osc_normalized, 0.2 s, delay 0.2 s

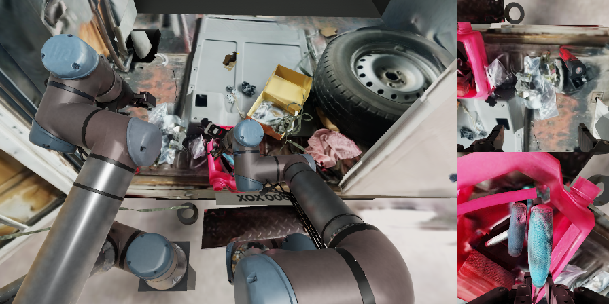R 391 14 127, 40 25 -88, -53 85 0, 18. L 370 268 385, 45 0 -89, 1 100 0, 87. Camera -118 11 930, 53 -2 -85, -1 -100 2

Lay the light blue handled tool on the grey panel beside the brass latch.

[0.004, 0.000, 0.002, 0.000, 0.000, 0.000, 0.99, 0.000, 0.000, 0.000, 0.000, 0.000, 0.000, -0.99]
